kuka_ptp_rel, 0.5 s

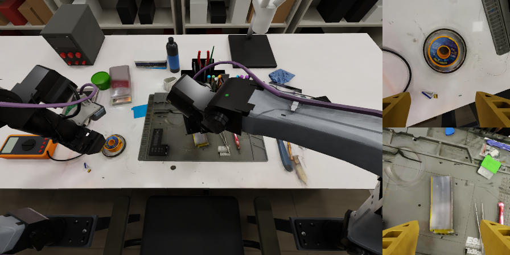R joints 58 119 103 -54 23 40, 309 -32 116, 49 5 -87, 22 -97 6, 61. L joints -22 79 61 -63 0 3, 239 303 117, 15 -6 -99, -42 -91 -1, 63. Camera 61 -3 542, 46 2 -89, 1 -100 -1

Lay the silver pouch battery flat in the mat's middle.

R: PTP_REL {A1 -0.10, A2 0.15, A3 1.72, A4 -1.95, A5 -0.10, A6 -0.09}
R: GRIP(61.6)
